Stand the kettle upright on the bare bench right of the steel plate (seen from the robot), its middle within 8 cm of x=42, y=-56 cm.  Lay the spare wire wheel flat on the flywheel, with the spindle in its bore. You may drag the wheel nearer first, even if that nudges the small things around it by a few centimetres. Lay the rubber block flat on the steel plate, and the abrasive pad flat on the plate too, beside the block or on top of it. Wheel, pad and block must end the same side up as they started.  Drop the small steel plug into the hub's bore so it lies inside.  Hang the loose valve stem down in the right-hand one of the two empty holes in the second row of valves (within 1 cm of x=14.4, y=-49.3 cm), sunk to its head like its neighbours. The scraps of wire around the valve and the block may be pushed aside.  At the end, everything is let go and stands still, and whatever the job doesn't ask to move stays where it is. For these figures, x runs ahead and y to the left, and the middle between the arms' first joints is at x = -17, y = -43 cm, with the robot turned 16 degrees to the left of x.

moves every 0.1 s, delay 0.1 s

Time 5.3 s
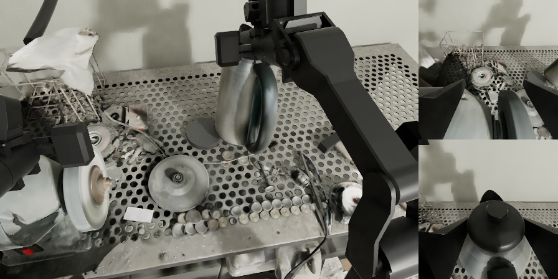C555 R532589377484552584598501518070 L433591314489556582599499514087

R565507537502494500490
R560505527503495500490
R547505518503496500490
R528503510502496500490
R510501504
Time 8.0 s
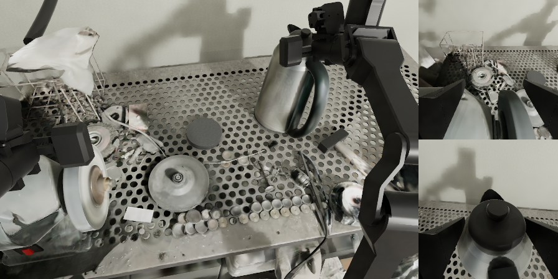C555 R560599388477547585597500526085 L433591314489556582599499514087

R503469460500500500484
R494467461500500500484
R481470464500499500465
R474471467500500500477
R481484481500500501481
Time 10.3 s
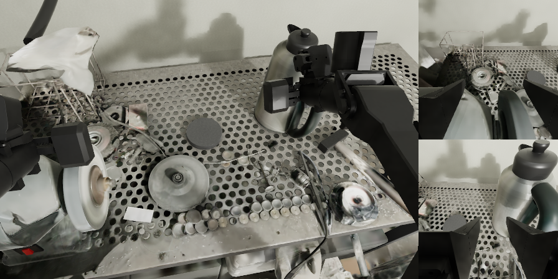C555 R547611354479560577597503524038 L433591314489556582599499514087

R492554467492502498500
R494554464493501498500
R495552462493501498500
R497551461493501498500
R498549461494501497500
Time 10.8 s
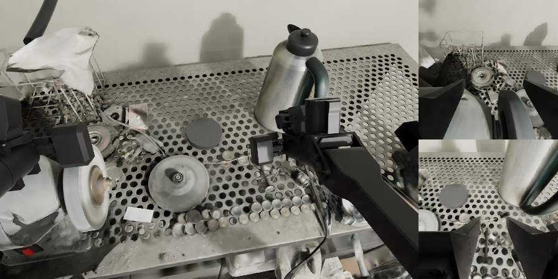C555 R543637336483570569598503522038 L433591314489556582599499514087

R500544463495501498500
R501539466495501498500
R502533470496501498500
R502527475497501498500
R502519481498500498500
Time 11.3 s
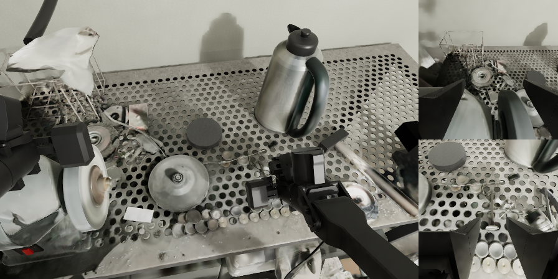C555 R544655319486576564598500520038 L433591314489556582599499514087

R501511489
R501504496
hold
hold
hold
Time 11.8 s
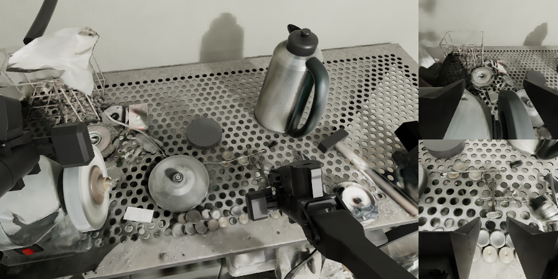C555 R544658316487577563598500520038 L433591314489556582599499514087

hold
R499505503
R499509507
R498512509499501500500
R498512509
R499507506
R499507505
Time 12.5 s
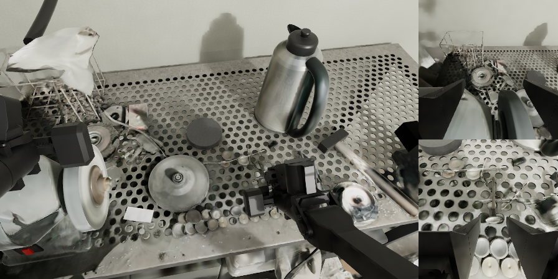C555 R543663320488577563598500519038 L433591314489556582599499514087

R498510506
R498509506
R499507505
R500503503500501500461
R500501501500501500461
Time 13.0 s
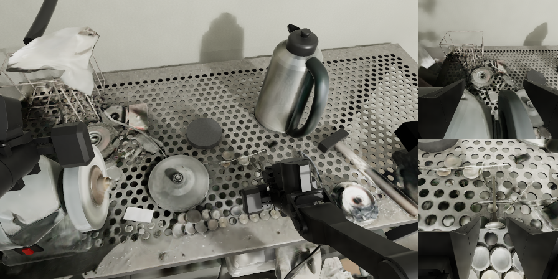C555 R543666322488577563598500519025 L433591314489556582599499514087

R500501500500500500475
R500501499500500500478
R500501499500500500478
R500500500500500500478
R496490494494501502490
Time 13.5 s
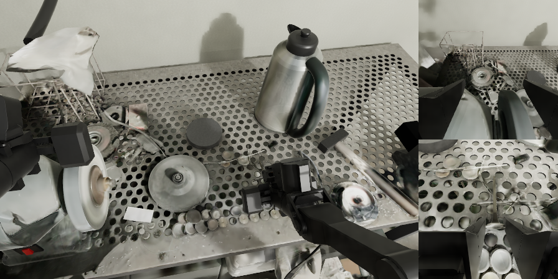C555 R543666322488577563598500519023 L433591314489556582599499514087

R491479490489502505490
R488479487484504506490
R486485486483504507490
R486487485483505506490
R487488484482506506490
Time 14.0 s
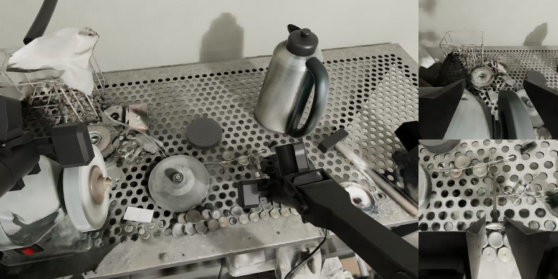C555 R538658316484589542599513511023 L433591314489556582599499514087

R487488484482506505490
R487488484482506505490
R486488485482506504490
R487488486482507503490
R488489486482508502490
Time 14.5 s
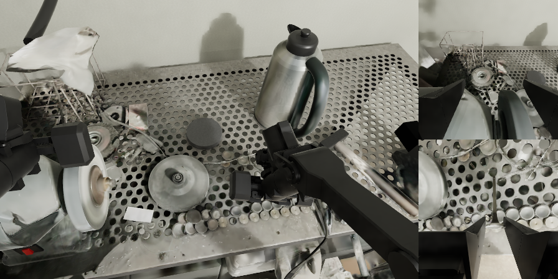C555 R531651309481597515598520494023 L433591314489556582599499514087

R489490486482508501490
R489490487482508501490
R490490487482508501490
R490491489483508500490
R491492490483508499490
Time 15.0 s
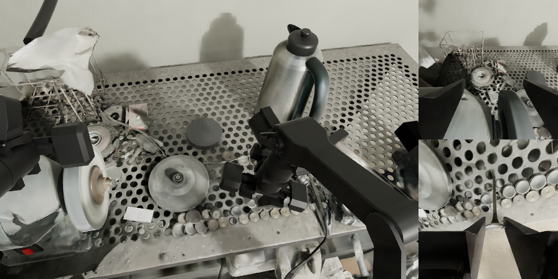C555 R526646303480597487595516474023 L433591314489556582599499514087

R492493491483508498490
R494494492482509497490
R496495494483509497490
R496496495484508497490
R498498497490505498490
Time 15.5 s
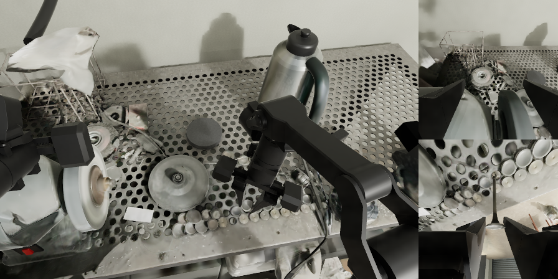C555 R523644300480590462591502458023 L433591314489556582599499514087

R499499499496502499490
hold
hold
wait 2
R502504504500500501490
R505509507500500502490
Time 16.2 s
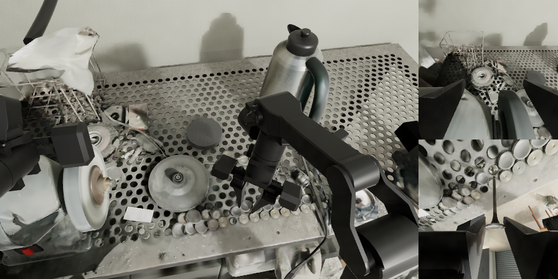C555 R523644299480589459590500456023 L433591314489556582599499514087

R504507505
R503507504498499502490
R502510505496499502490
R503513507495500503490
R503511506496500502490
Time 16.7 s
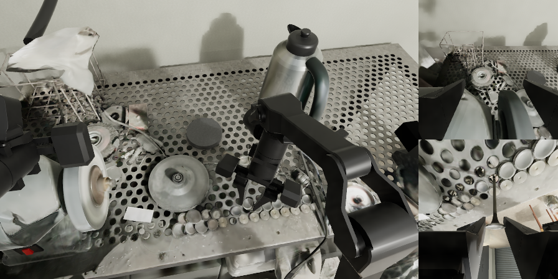C555 R525649303477586455590501456023 L433591314489556582599499514087

R502511504497500501490
R502513504
R501514503499500501490
R501514504498500501490
R502515503
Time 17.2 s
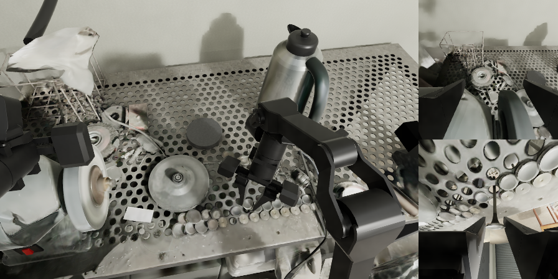C555 R525655304475584452590501456023 L433591314489556582599499514087

R502515504499500501490
R501509502
R501509502
R501512502
R501513502
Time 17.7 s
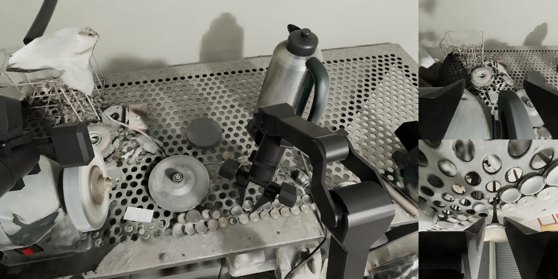C555 R526661306474583451590502456023 L433591314489556582599499514087

R500510501
R501508501
R501505500499500500514
R501502500500500500514
R500500501500499500513
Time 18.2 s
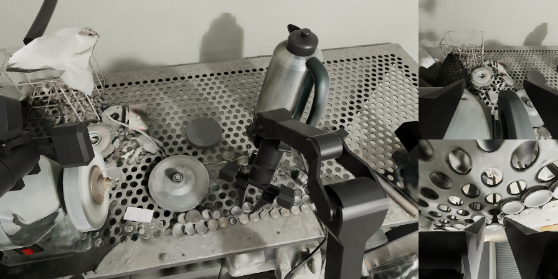C555 R526665306474583450590501456038 L433591314489556582599499514087

hold
hold
hold
hold
hold
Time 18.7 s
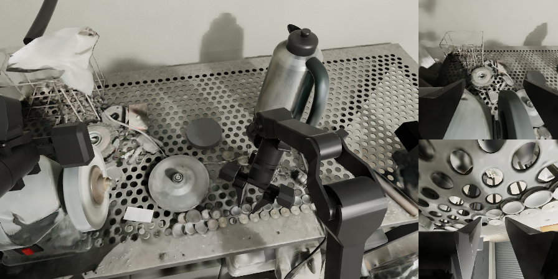C555 R526664306475583450590502456034 L433591314489556582599499514087

R498488499505495500500
R495476499511490499500
R483473496513487501500
R474476493513487503500
R469477492512487504495
R469477493512487504495
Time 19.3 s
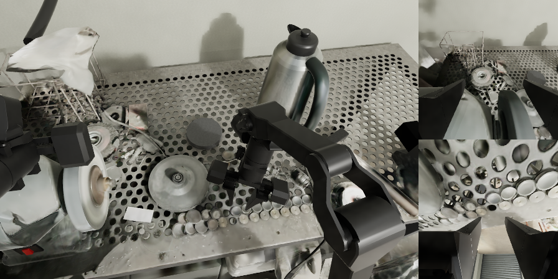C555 R517653304481591464597511477033 L433591314489556582599499514087

R469477493512487504493
R469477493513487505500
R482486496508492503500
R494496499503497501500
hold
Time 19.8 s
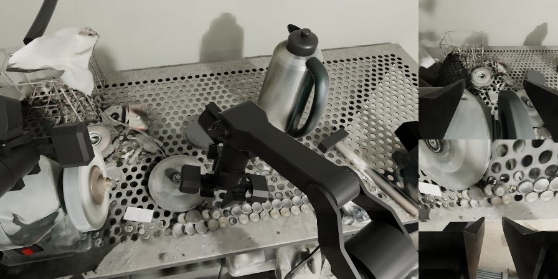C555 R507645301481595475598518495025 L433591314489556582599499514087

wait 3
R499501500500499500500
R495504501503496501500
R488509502508492502500
R482514503511487503500
R476516504514483505500
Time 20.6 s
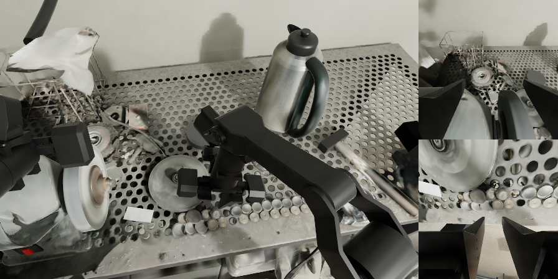C555 R503648302481596481598520506025 L433591314489556582599499514087

R472517503517480506500
R467517501519478506500
R464515499520477506500
R461513497521477507500
R461511494522477508500
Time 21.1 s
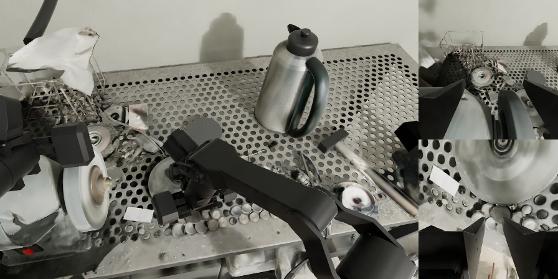C555 R487657301474596504585521549025 L433591314489556582599499514087

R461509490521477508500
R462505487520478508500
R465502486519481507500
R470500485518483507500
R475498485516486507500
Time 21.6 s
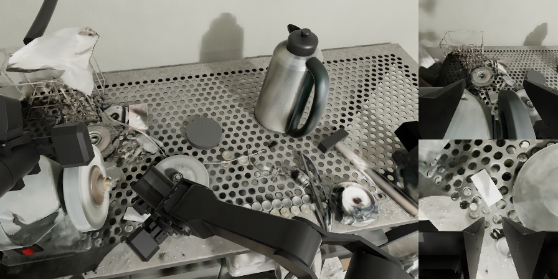C555 R469660295456587523559508581025 L433591314489556582599499514087

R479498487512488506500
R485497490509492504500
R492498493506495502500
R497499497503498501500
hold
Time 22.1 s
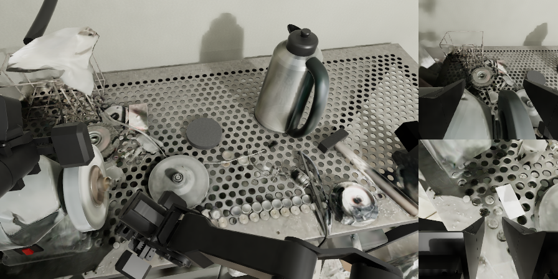C555 R463660290448581528547500588025 L433591314489556582599499514087

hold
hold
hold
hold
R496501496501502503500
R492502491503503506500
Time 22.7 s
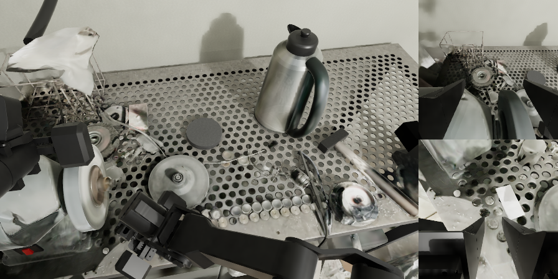C555 R463660290447580529547500588025 L433591314489556582599499514087

R490502488504504507500
R491501488504504507500
R495500494502503504500
R493501494502502504500
R490501494503503505500
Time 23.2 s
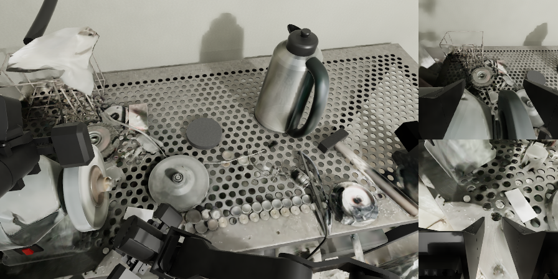C555 R459660286441572536552500585025 L433591314489556582599499514087

R488502491504503506500
R489502491503503505500
R490501492502503505500
R493500495502502504500
R493501496502502503500
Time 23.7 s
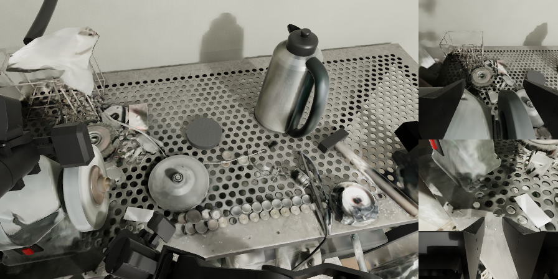C555 R453661282437565543556500583025 L433591314489556582599499514087

R492501497
R491501497501501501500
R492500498501501502500
R493500498
R493500498501501502500
